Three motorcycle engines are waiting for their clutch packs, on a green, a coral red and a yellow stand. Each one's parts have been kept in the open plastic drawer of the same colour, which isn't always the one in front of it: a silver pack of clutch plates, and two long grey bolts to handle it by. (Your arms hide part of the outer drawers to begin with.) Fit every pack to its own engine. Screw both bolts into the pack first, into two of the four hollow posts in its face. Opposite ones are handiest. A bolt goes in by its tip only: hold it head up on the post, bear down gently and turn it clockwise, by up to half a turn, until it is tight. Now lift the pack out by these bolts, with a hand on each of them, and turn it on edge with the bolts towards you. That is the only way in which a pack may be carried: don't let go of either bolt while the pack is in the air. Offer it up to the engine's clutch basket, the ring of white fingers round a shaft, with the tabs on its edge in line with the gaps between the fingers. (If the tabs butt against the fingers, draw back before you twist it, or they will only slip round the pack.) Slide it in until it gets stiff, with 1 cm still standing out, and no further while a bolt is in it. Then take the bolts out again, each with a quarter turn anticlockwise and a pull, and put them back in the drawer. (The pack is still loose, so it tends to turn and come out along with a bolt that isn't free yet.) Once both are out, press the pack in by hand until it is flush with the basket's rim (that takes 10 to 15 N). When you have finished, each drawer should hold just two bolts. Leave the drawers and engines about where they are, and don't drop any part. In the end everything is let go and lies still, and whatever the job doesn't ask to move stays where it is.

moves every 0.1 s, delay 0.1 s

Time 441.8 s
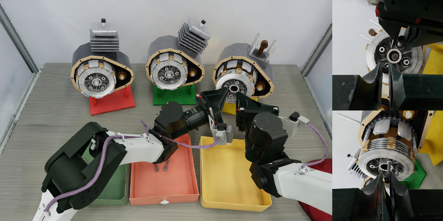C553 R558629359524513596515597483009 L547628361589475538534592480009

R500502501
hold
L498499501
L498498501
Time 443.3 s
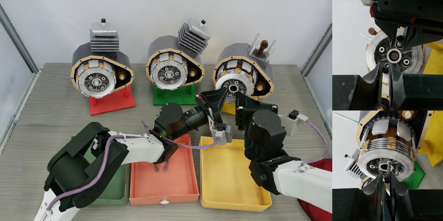C553 R558629360524514596516597482009 L547627362588474539535592481009

R503503505 L503502506
R502503505 L503502506
R502503505 L502501506
R501502504 L502501505
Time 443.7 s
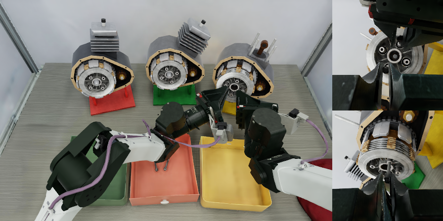C553 R559629361525514596516597481009 L547628363588473539536592482009

R500502503 L502501504
R500502502 L501501503
R500502502 L501501503
R500502502 L501500503
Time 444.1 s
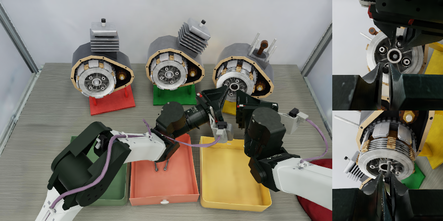C553 R559629361525514596516597481009 L547628363588473539536592482009

R500502502 L501501503
R499502501
hold
hold
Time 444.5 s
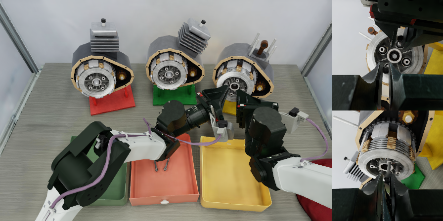C553 R559629362525515596516597481009 L548628364588475539535592481009

hold
hold
R501501502501500501492 L501500502
R502501505502499501492 L502501505
R502502505 L503501504
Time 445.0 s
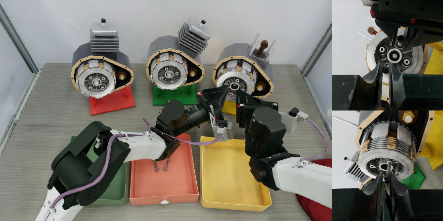C553 R560630362525514596516597482009 L548628364589475539535592481009

R502502506 L502501505501500501491
R501500506 L502500506
R502500507 L503500507
R502500508 L503501508
